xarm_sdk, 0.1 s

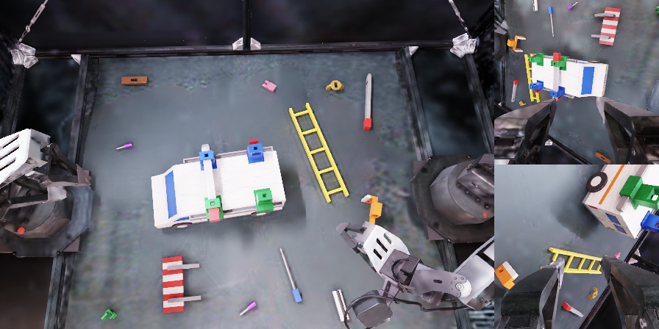R -93 -168 151, 44 50 -74, 44 60 67, 35. L -41 267 334, -8 -51 -85, -19 85 -49, 47. Camera -188 29 822, 34 -2 -94, -3 -100 1
right.set_servo_cartesian([-93.5, -167.9, 151.0, 138.2, 2.4, 141.4])
right.set_gripper_position(433)
left.set_servo_cartesian([-41.3, 267.4, 333.9, -150.0, -9.3, -172.9])
left.set_gripper_position(579)

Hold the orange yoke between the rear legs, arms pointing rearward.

right.set_servo_cartesian([-87.4, -185.3, 147.2, 146.3, 8.7, 144.1])
right.set_gripper_position(426)
left.set_servo_cartesian([-41.4, 267.5, 333.9, -150.1, -9.3, -172.9])
left.set_gripper_position(592)
